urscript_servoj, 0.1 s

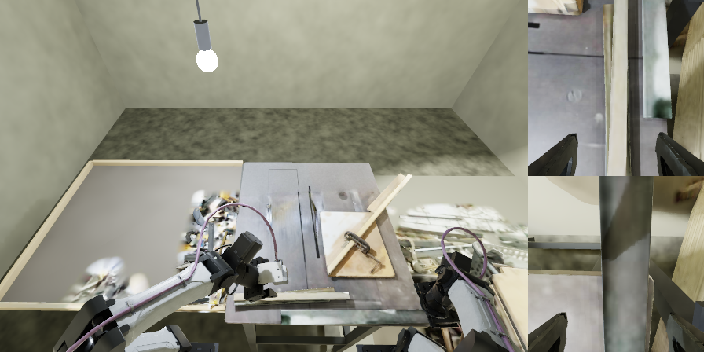R joints -34 62 31 -52 10 54, 121 -427 54, 0 -20 -98, -100 -1 0, 64. L joints -44 73 43 -29 26 35, 165 46 126, 3 -64 -77, -100 -5 1, 51. Camera -84 65 869, 68 1 -73, 1 -100 -1
servoj([-0.6009, 1.0833, 0.5396, -0.9056, 0.1694, 0.9495]) # right
rq_move(71) # right
servoj([-0.7712, 1.2724, 0.7578, -0.5094, 0.4588, 0.6106]) # left
rq_move(109) # left

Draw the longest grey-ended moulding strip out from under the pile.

servoj([-0.5448, 1.0673, 0.7768, -1.1850, 0.1562, 1.0128]) # right
rq_move(107) # left
